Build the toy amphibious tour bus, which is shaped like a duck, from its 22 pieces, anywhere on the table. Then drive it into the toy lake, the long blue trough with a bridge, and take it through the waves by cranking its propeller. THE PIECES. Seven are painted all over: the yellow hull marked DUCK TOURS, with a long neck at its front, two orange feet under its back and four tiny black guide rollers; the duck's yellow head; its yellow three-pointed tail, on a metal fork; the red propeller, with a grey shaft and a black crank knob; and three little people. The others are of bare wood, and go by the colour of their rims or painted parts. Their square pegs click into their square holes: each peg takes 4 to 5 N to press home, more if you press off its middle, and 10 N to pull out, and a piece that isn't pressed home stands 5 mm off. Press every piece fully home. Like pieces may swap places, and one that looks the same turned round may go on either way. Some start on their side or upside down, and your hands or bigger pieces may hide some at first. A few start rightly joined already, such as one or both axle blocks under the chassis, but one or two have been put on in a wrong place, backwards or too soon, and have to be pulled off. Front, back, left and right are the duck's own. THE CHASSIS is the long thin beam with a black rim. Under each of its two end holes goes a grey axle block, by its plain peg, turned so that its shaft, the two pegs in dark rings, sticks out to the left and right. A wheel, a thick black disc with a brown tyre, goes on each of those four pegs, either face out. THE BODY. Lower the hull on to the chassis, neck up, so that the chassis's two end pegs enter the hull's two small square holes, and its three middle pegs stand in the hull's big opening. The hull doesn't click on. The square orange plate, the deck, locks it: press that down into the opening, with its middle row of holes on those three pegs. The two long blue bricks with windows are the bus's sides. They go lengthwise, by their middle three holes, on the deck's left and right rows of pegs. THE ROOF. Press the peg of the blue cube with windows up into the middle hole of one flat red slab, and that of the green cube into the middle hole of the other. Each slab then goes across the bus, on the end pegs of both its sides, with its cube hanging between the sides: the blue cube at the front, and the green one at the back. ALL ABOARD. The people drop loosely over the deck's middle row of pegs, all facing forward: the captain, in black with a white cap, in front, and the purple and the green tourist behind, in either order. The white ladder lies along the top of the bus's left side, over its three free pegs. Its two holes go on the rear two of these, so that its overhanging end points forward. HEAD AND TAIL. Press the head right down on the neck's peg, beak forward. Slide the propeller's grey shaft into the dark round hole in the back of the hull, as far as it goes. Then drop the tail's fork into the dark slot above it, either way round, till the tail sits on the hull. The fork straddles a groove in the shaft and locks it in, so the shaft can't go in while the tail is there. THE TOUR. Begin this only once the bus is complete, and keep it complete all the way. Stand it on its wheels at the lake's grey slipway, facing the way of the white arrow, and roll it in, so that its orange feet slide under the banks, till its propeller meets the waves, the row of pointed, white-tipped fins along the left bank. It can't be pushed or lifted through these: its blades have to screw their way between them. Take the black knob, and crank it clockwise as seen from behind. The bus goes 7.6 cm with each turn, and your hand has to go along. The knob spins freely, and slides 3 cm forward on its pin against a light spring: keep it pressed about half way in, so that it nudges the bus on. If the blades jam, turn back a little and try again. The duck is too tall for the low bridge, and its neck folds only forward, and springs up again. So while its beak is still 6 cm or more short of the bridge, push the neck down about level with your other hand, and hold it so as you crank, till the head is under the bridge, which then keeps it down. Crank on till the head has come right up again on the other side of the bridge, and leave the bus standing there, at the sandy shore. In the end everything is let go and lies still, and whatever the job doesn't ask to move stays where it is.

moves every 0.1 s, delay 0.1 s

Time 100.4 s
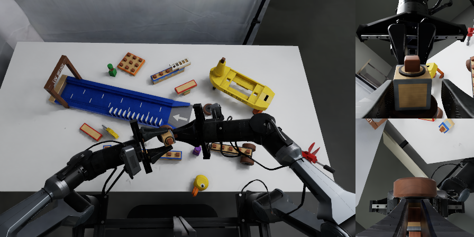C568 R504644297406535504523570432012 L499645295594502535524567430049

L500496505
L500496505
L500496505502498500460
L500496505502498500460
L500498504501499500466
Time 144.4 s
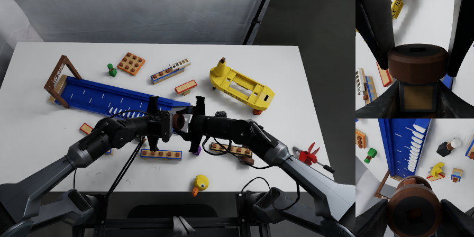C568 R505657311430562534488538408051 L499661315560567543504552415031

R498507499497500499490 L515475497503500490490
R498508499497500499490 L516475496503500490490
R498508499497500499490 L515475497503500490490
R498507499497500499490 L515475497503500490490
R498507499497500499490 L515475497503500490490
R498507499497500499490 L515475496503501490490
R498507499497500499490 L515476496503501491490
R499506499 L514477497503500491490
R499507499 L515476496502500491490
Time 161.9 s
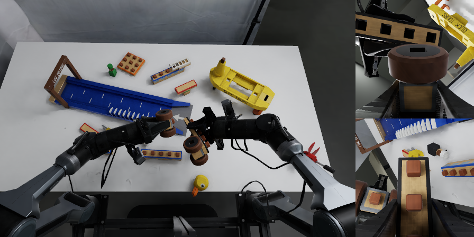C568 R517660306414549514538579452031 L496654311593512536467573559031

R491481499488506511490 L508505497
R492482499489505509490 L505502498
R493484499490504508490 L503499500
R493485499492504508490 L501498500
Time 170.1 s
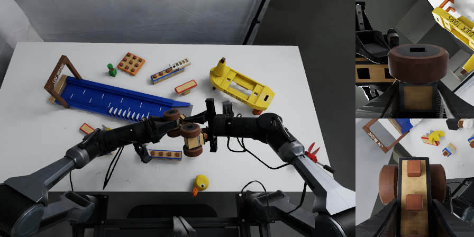C568 R512651306408537515516570430031 L502656313594511532470573562031

R498499498 L502500496
R498499498 L503502494
R498499498 L502504494
R498499498 L502506495
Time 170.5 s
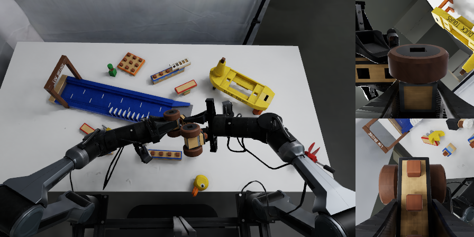C568 R512651306408537516516570430031 L502656312594511533470573562031

R498499497 L501507497
R498499497 L500507499
R498499497 L499506500
R498499497 L499505502
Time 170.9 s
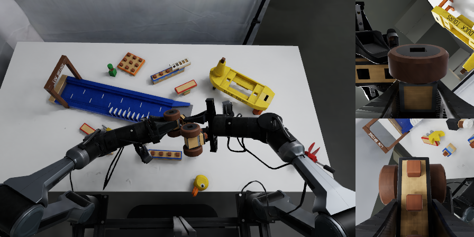C568 R512651306408537516516570430031 L502656313594511533470572562031

R498499497 L499502502
R498499498 L500499501
R498499498 L501497498
R498499498 L503496496
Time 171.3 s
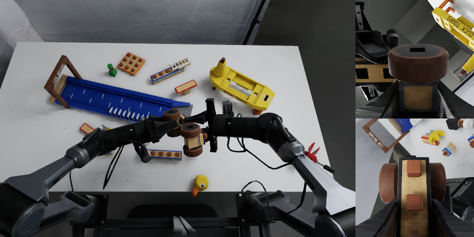C568 R512651306408536515516570430031 L502656313594511532470573562031

R498499498 L503498494
R498499498 L504500492
R498500498 L503503492
R498499498 L503506492
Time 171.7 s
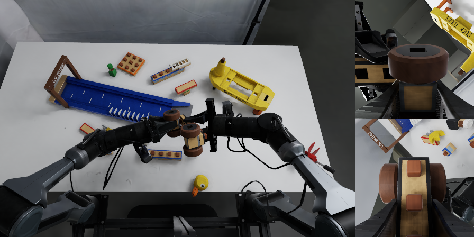C568 R512651306408536515516569430031 L502656313593512534469573561031

R498499498 L502506493
R498499498 L503504495
R498500498 L503503498
R498500498 L504502500
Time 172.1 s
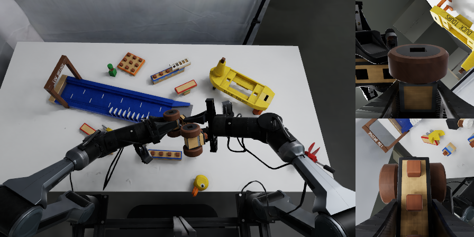C568 R512651306408536515516569430031 L502656313593511534469572562031

R498499498 L504502499
R498499498 L503502499
R497499497 L503502498
R497499497 L503502498
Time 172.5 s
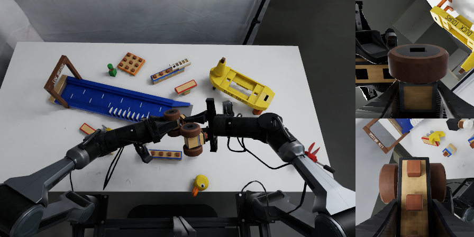C568 R512651306408537516516570430031 L502656313593511534469572562031

R497499497 L503502498
R497499497 L503502498
R497499497 L503502498
R497499497 L503502498
R497499497 L503502497
R497499497 L503502497
R497499497 L503502498
R497499497 L503502498
R497499497 L503502498
R497499497 L503502497
R497499497 L503502498
R497499497 L503502498
R497499497 L503502498
R497499497 L500501496
R497499497 L497501495
R497499497 L495501495
R498499497 L493500494
R498499498 L491500494
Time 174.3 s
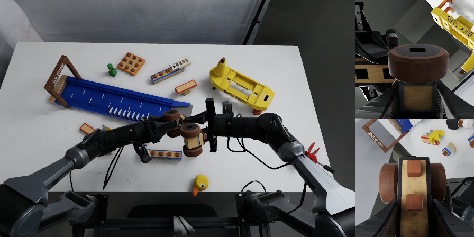C568 R512651306408536515516570430031 L501656312594511533470572562031

L491500495
R501500502 L491500496
R502501504 L491501497
R502501505 L493501498
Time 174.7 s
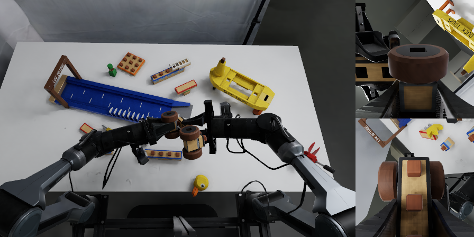C568 R511650304407535512518569430031 L500656311594511531470572563031

R503502507501503499490 L495501497
R504502509501504498490 L496501497
R504502509501504498490 L497501498
R504502509500504498490 L497501498
R504502509500504498490 L497501498
R504502509500504498490 L497501498
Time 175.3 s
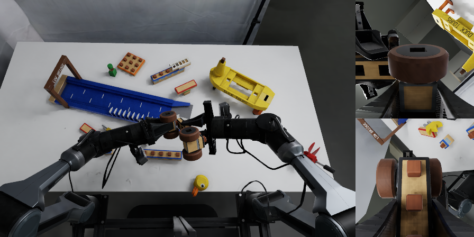C568 R511650303407535511518569430031 L499655311594511532470572562031

R505503509501504498490 L497501498
R505503509501504498490 L497501498
R505503509501504498490 L498502498
R505503510501504498490 L498502498
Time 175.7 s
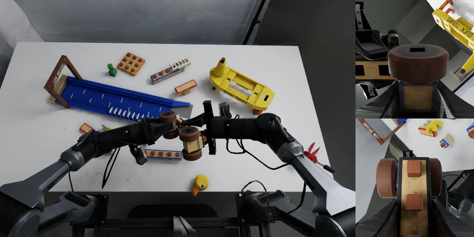C568 R510650303407535510518569430031 L499655311594511532470572562031

R505503510501504498490 L498502498
R505503509501504498490 L498502499
R505503510501504498490 L498502499
R505503510501504498490 L498502499
R505503510501504498490 L498502499
R505503510501504498490 L498502498
R505503510501504498490 L498501498
R505503510501504498490
R505504509501504498490
R504504508500504498490
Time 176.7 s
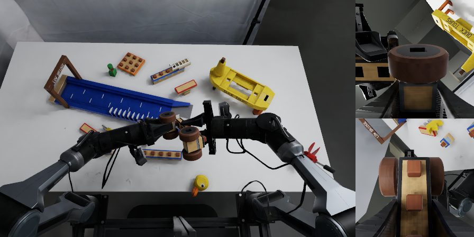C568 R510650303407535510518569430031 L498656311594512532470573562031

R503504507500503498490
R503503506500503499490
R503503505
R503503505
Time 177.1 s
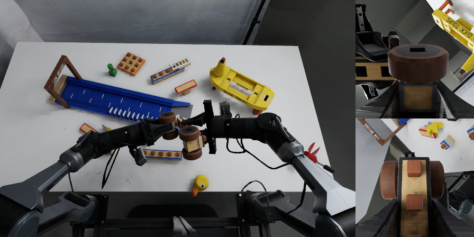C568 R511650304407535511518570431031 L498655310594512532470573562031

R503503505
R503503505
R503503505
R502503504
R501502502
R501502501
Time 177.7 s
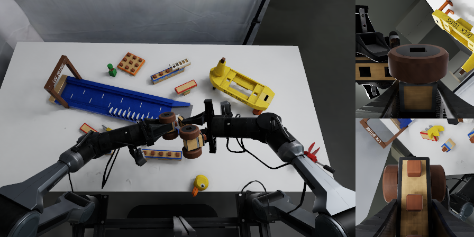C568 R511650305408536513517570431031 L498655310594512532470573562031

hold
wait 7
L503501501499500499490
L506501501
L507501501
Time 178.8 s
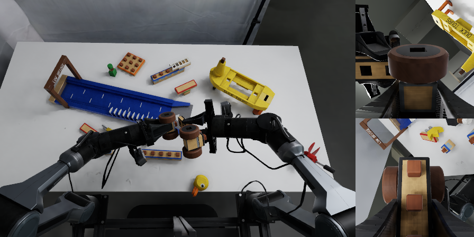C568 R511651305408536513517570430031 L498655310594512532470573562031

L506501501
L504501501
L503501502
L503501501
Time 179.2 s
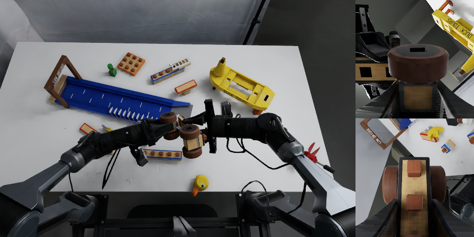C568 R511650305408536513517570430031 L499656310594512532470573562031

L503501501
L503501501
L503501501
L503501501
L502500501
L501499501
L501499501
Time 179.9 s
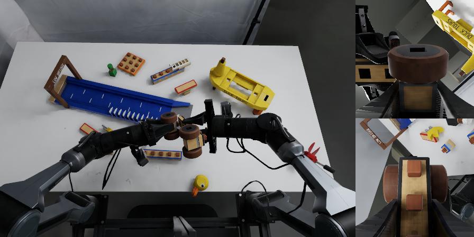C568 R511651305408536513517570430031 L499656310594512532470573561031

L501499501
hold
L501499501
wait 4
L498499500
L495498499
L496499499500501500490
L499499498
L502498498
L503497499
L502498500
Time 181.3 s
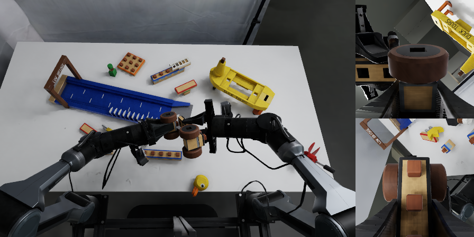C568 R511651305408536513517570430031 L499656311594512532470573561031

L502499499
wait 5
L501498499500501499490
L501498499
L501498499
L502499499
L503499499
L504499499
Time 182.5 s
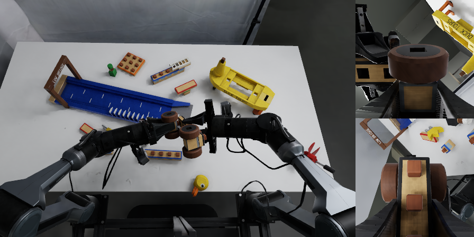C568 R511651305408536513517569430031 L500656311594512531470573561031

L504498500
L504498500
L504499501
L504500501
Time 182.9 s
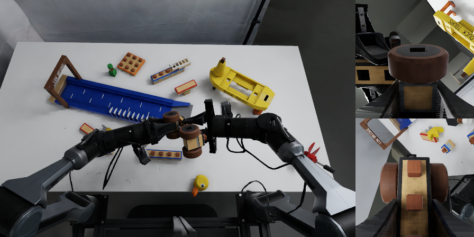C568 R511651305408536513517569430031 L501656311594511531471574561031

L504500501
L503499500
L503499500
L503499500
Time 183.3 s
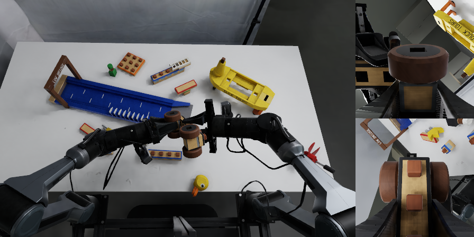C568 R511651305408536514517570430031 L502656312594511531471574561031

L502499499
L502499499
L501499498
L501499498
L501499498
L501499498
L501499498
L501499499
L501499499
L501499499
L501499499
L501499499
L501499499
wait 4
R497497496500498501490 L503501500
R495496492499496502490 L504501501
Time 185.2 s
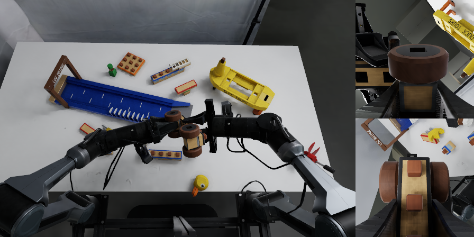C568 R512651305408536514516570430031 L503656312594512531471573561031

R494494489499495503490 L504502500
R492493486499494503490 L504502499499501500490
R492492486499494503490 L502502500
R491492484498493504490 L502502500
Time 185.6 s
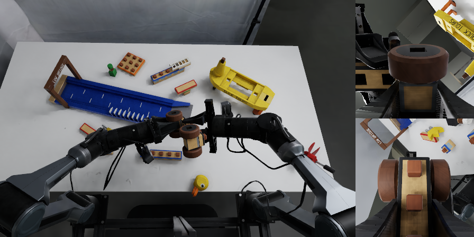C568 R512651305408536513517569430031 L503656312594511531471573562031

R490490482498492505490 L503502500
R489489479498491505490 L503502499
R489489479498491505490 L503502500
R489489479498491505490 L503502500
R489489479498491505490 L503502499
R489489479498491505490 L503502499
R489489479498491505490 L503502500
R490490480498491505490 L503502500
R490490481498492505490 L503502500
R490490481498492505490 L503502500
R490490481498492504490 L503502500
R490490481498492504490 L503502500
R490490481498492505490 L503502499
R490490481498492505490 L503502500
R490490481498492504490 L503502500
R490490481498492504490 L503502500
R490490481498492505490 L503502500
R493493486498494503490 L501501500
R495496491499496502490 L500500500
R497498495500498501490 L500500501500500499490
R499500499500499500490 L499500501
L499500501500500499514
R499499498 L499500501500500499507
R499499498
L498502501
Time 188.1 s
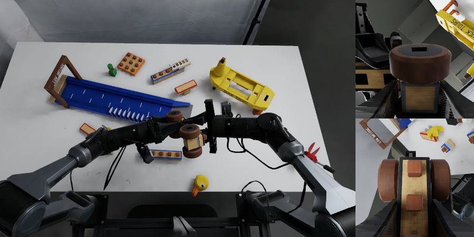C568 R511651305407536513517569430031 L504656312595510530472573562039

L498501501
L498501501
L498501501
R500502502504499498490 L491500500
R501505504507498496490 L485499499
R503509508512496494490 L476498495
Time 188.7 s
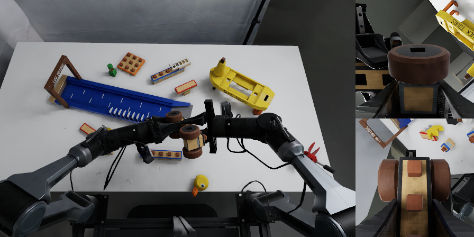C568 R511651305407536512518570431031 L504656312595510530473573563038

R504512511516495492490 L469498493
R506515514519494490490 L469490492502498500500
R507517517521494489490 L472482492505498499500
R508516518520495489490 L479470494510497498500
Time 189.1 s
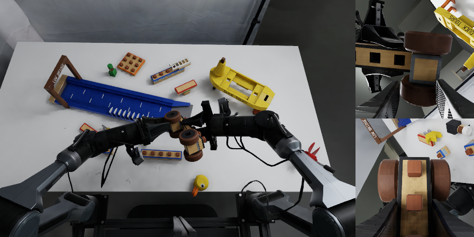C568 R511653306409539510528579445031 L495653310595509531473572564038

R508514517519495490490 L485465498512496498500
R507510516517496491490 L489466501512495498500
R507509515516497492490 L489464502512494498500
R507509515516497492490 L488463502512493498500
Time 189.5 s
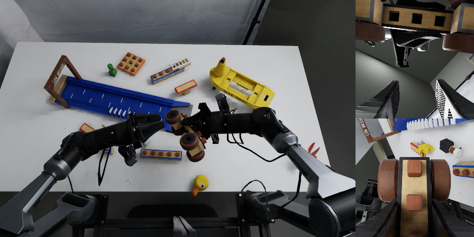C568 R513658309411545510539584463031 L492640308595500532475562574038

R507510516516496492490 L487461503512492498500
R508510516516496492490 L486461503512490498500
R508510516516496492490 L485462502511490498500
R508509516516496492490 L484462502511489497500
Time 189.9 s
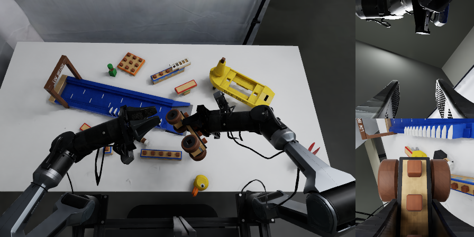C568 R514661312414549510547586479031 L490625306593491535474551582038

R507506514511498494490 L487475504506491498500
R507506514511498494490 L486475503506490497500
R508507514512497494490 L484471501507490497500
R508509515515496493490 L481464499509489496500
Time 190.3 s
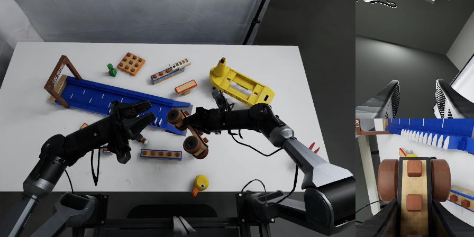C568 R514663314415552511552585492031 L487614305590484539470542586038

R508507513512497494490 L485474501506491496500
R508507514512497494490 L484475500505490496500
R508507514512496493490 L482472498505489495500
R508508515514495492490 L479464495508488494500
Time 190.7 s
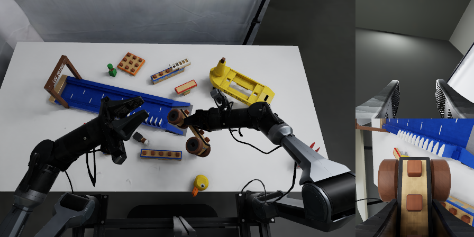C568 R515666316417555511556583505031 L484604302587476542467534588038

R507506513511498494490 L483475498505491496500
R508507514512497494490 L483476496504491495500
R508508514513496493490 L480473494504490494500
R509509515514495492490 L477468493505489493500
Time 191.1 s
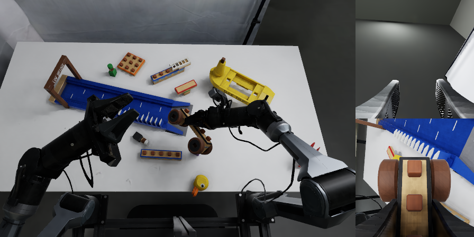C568 R516668318419558511559579517031 L480593298583467545463528589038

R510509516515494492490 L475467490505489492500
R510509516515494492490 L474467488505489492500
R510509516515494492490 L473467487505489491500
R510510515515494492490 L472468486504489490500
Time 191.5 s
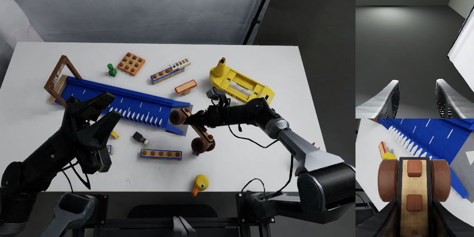C568 R518671320422561511561572533031 L474581292576456547458522588038

R510509516515493492490 L470470484504489490500
R510509516515493492490 L470472485503488490500
R510509516515493492490 L469474484503489490500
R511509515515493492490 L468475484502489489500
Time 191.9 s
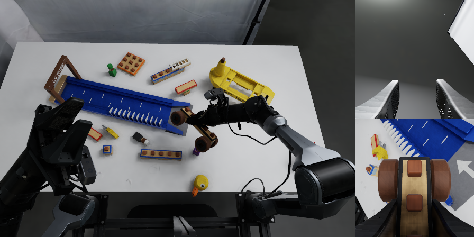C568 R519674323424564511561563549031 L466570283568445549453519586038

R511510515515493492490 L467476483502489488500
R511509515515492492490 L465478483500489487500
R511509516515492492490 L464480482499490486500
R511509516514492492490 L462481484498490486500
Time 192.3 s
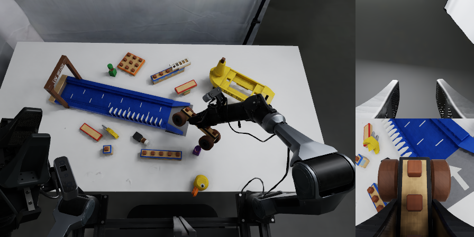C568 R520677325427567512558552563031 L457561275556435551448520583038

R511510516515491491490 L458485487496490484500
R512511516516491491490 L455489490494490482500
R511509515514492492490 L461493494493491484500
R512510516515491491490 L460499500490492483500
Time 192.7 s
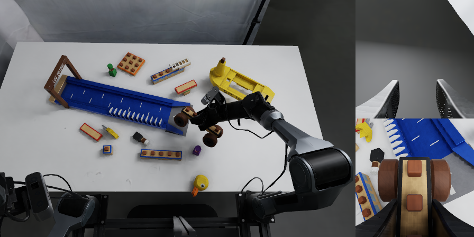C568 R522679327430570512553541574031 L447555268543428554446527579038

R513511517516489490490 L457503505488491482500
R514513518518487489490 L456510515485490481500
R515513518518486489490 L457516522483490482500
R514513517518486490490 L463522530481490483500
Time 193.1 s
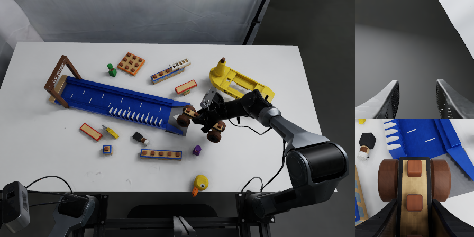C568 R523683329433574512544526586031 L435554267526426563448544573038

R514513517517486490490 L468527534479491484500
R512509515513491492490 L477523528484493489500
R510510513511494494490 L482525531484493491500
R510512512510495495490 L483529536482493492500
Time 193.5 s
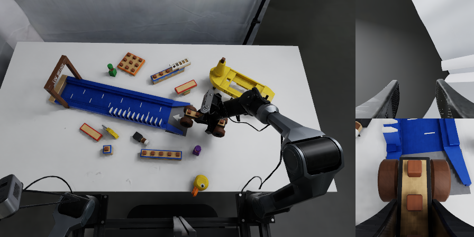C568 R525687332437577512529509595031 L425560275508437577454566559038

R509512512508496495490 L485529535483493493500
R508512510506499496490 L487534538482493494500
R507511509504501498490 L489538540481494494500
R506510508504502498490 L490539539481494494500
